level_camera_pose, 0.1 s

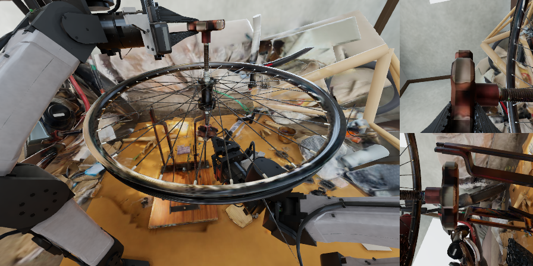R 39 265 334, -41 -12 90, 1 99 14, 80. L -13 -51 349, 99 -3 15, 0 98 18, 16. Camera 556, -2 52 85, 100 4 0
R510566333459488590501599514080 L497487337599497515500598518016

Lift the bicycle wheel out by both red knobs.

R511575332459499591509599505080 L496481334598489514506595530000
